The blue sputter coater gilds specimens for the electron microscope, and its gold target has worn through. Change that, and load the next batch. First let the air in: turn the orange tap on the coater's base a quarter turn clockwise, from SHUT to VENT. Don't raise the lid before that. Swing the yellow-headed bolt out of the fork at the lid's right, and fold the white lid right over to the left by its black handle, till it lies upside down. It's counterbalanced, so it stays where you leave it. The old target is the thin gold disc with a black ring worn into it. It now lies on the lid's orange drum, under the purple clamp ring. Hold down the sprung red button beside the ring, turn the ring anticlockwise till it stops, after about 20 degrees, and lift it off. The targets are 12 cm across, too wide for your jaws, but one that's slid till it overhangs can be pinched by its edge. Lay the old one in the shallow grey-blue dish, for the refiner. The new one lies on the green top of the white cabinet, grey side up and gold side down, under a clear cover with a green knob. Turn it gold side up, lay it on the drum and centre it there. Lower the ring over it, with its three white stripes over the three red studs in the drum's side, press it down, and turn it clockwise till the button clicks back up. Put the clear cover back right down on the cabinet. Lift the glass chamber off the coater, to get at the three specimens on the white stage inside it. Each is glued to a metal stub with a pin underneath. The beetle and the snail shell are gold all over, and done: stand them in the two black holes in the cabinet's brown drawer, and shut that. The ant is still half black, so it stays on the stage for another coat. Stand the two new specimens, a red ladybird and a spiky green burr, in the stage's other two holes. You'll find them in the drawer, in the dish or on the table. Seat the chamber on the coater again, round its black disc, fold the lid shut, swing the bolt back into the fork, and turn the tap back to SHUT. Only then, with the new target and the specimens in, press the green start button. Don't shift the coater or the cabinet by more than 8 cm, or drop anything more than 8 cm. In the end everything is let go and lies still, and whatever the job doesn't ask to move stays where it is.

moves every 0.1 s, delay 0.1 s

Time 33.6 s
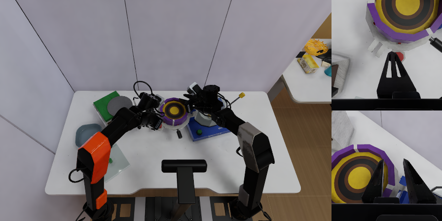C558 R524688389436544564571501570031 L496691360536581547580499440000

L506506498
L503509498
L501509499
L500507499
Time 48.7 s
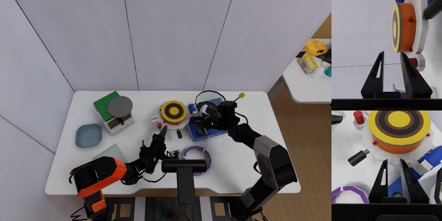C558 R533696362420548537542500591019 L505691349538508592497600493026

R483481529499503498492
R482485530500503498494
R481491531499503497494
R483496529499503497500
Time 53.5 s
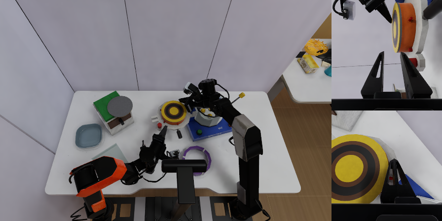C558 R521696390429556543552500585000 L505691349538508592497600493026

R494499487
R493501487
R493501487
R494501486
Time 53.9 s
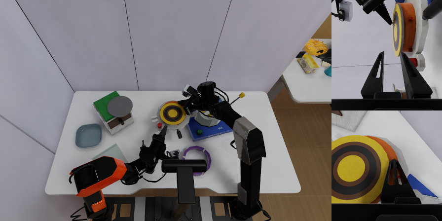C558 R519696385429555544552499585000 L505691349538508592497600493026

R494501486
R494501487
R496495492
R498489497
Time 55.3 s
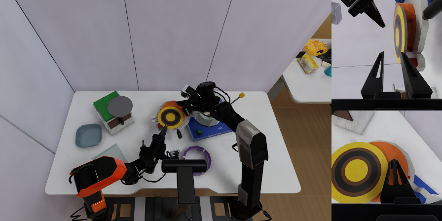C558 R518690381430555545553500585001 L505690349538507592497600493026

R536499499496519498505 L497517506
R538497500497519498500 L500516510499500501500
R537499499497519498500 L502510514
R537501500496519499500 L503506516
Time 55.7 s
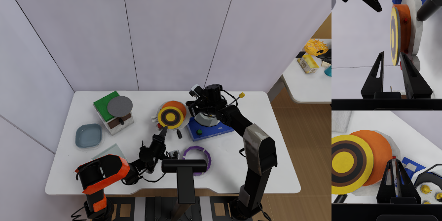C558 R531690381445560558574503568006 L506694350540507591497600494026

R536501500496519499508 L505503517
R537501501496519498508 L505502517
R537501500495519498508 L502503511
R538501500495519498500 L500503505
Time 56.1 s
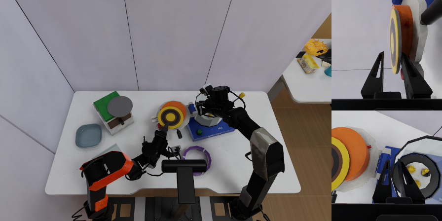C558 R546690382464565567589504544014 L508695355540507592498600494026

R537501501496519498506 L499502502500499500474
R537499502496519498500 L499501502500499500474
R536499503496519498506 L499501501500500500488
R536499504496519498500 L499503501
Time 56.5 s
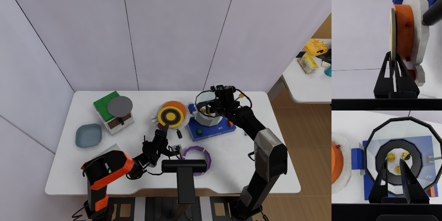C558 R560691383485570569598504518021 L508694356540506592498600494005

R536501504495519499506 L499501502
R534502504495517499505
R523501503498511498500
R518500503498509499505
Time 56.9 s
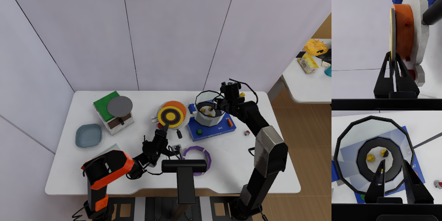C558 R574691384503575566600502493027 L508695356540506592498600494005

R518500502498510499500
R518500503498509499500
R514501501498507499500
R512500501499506499500
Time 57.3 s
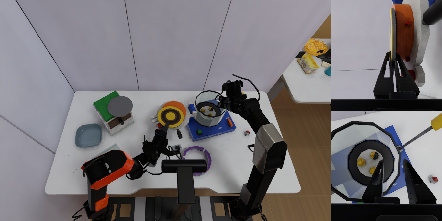C558 R580692385512577563598500481031 L508695356540506592498600494005

R507503501499503500500
R503505501
R502508501
R501509500
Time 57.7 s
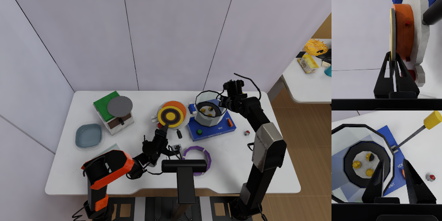C558 R582693385515577562597500477031 L508695357539506592498600494005

R501508499
R501504499
hold
hold
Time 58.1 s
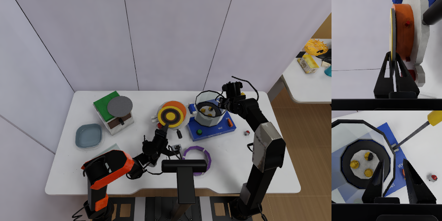C558 R582696385515578561597499477031 L508695357539506592498600494005

hold
hold
R501507499501504500500 L497487497
R501515497501508500500 L494474494
R499520496500505499492 L481472492
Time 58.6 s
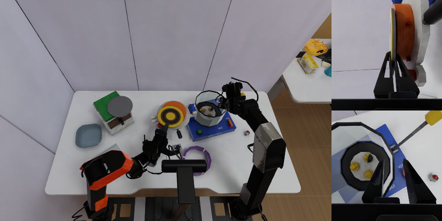C558 R583697385518577562596500472031 L507694356539508592496600493005

R497520498499500499492 L470473492502500497496
R499516499499499500495 L463475493502499497496
R500513499 L461478494502499497496
R500507499 L461478494502499496496
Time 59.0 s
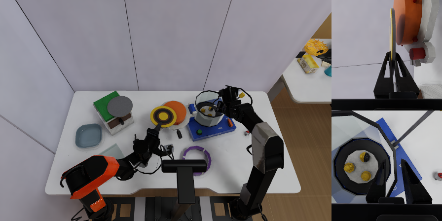C558 R582704384519577561595500470024 L497690354539511591494599491005

R499502499 L460479494502499497496
R499499500500500500475 L460480494503499497496
R499499500500500500475 L459481494503498497496
R500500500500500499489 L459483493501497498496
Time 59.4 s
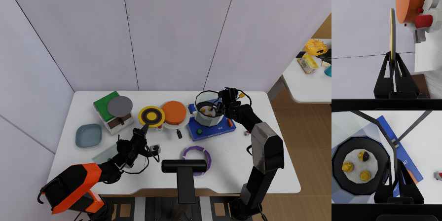C558 R582705384519577561595499470009 L484687352540512591494599489005

R500500500500500500493 L459484493500497498496
R500495500500500500493 L459483493501497498496
R500490500500500500493 L458484493501496498496
R499476501 L458486493501495498496
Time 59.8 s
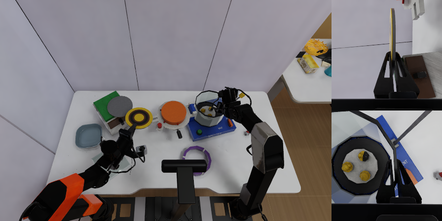C558 R582705384520578560595499470007 L470686350538517591493599484005

R499463501 L458486493501495499496
R501452501504500500494 L463487494501496499496
R502449503505500500494 L467487496502496499496
R500451505506501502495 L471487497503496500496
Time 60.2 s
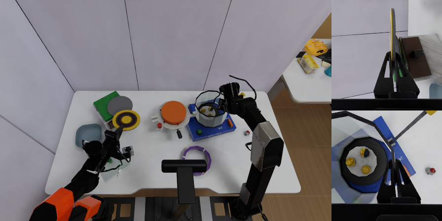C558 R583695382521580556596495471006 L456686347535522591494598479005

R509463496506500502495 L467489496501495501496
R519477486506500502495 L463489494500496501496
R528487478505501501495 L459488495501495501496
R529491477505502501495 L456489496501493502496
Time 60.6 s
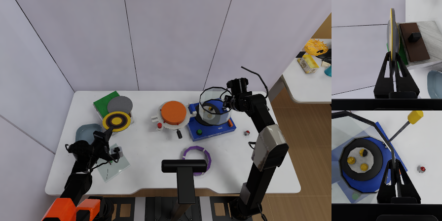C558 R587687379520579558596496472006 L445685345534525591494597475005

R527493476504502501495 L457491496500493502496
R527494477504501501495 L457492496500493502496
R527493478504501502495 L457493496500494502496
R527493477505502501495 L456496496498494502496
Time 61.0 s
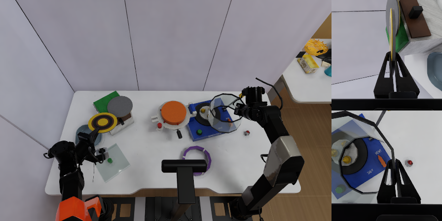C558 R598688369519580557596497472006 L431683342530528591494596473005

R527494477505501500495 L457501498497493502496
R527494477504501501495 L458505500497494502496
R527494478504502501495 L463513502498496502496
R528495479505502500495 L465519504498496500496
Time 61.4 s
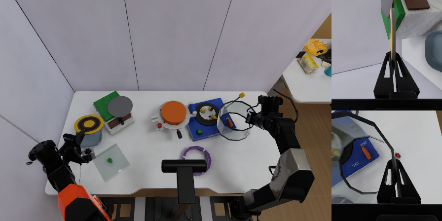C558 R609689360519580557596498472006 L417685341525532592492595469005

R527496478505501500495 L473526506498498500496
R527497477505501500495 L478531508
R527498478504502500495 L485533510
R527499478504502500495 L488534510499499500496
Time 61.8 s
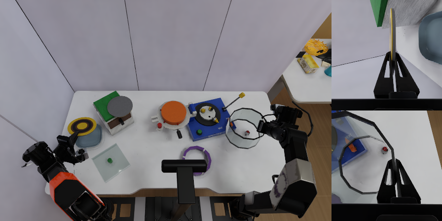C558 R619691350518580558596499472006 L407694343522533592492594467005

R527500479504502500495 L490535510
R527501478504502499495 L492535510
R527501478504502499495 L496535510
R527502477503502499495 L500535509
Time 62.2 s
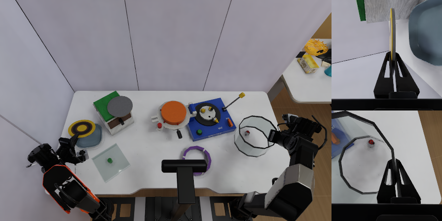C558 R629694341517579559596500472006 L402707346520534592492594467005

R528502477503502499495 L502522506
R527503477503502499495 L502510503
R527504477503502500495 L501500502
R527505477 L501497502
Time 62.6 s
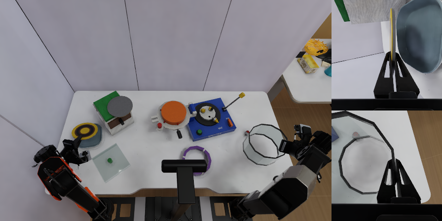C558 R640697332517578560596500472006 L402715348521535591495594465005

R527506477 L501497502
R525506478 L502496501
R516502486 L501497501
R512505490 L501498501
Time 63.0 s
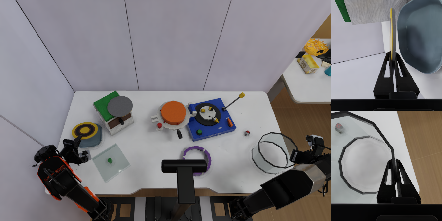C558 R649701323518578560596501471006 L402715348521535591493594466005

R510507493
R511510492
R506505496
R502504500
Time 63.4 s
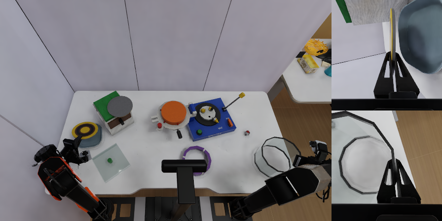C558 R653705319518578560595501470006 L402714348521534592493594466005

R501505502
R500506502
R500505502
R500504502
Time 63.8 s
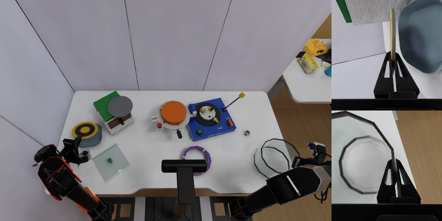C558 R654708319518578560595501470006 L402714348521534592493594466005

R500504502
R500504502
R500501503
R500498503
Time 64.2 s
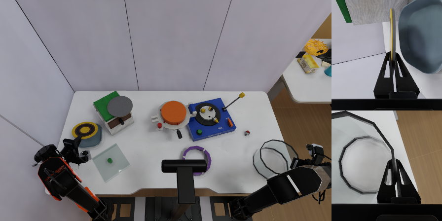C558 R654711319518578560595501470006 L402714348521534592493594466005

R500497502
R500497502
R500497502
R500497502
R500497502
R500498501
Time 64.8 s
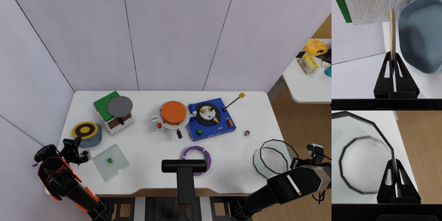C558 R654711319518577561595501470006 L402714348521534592493594466005

hold
hold
R500503501
R500506500
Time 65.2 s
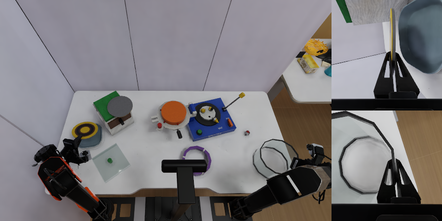C558 R654710319518577561595501470006 L402714348521534592493594466005

R500508500
R500510499
R499509499
R498510499
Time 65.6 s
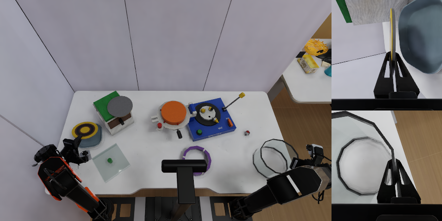C558 R654711320520575563595500470006 L402714348521534592493594466005

R498512499
R497512499
R496510498
R497507498
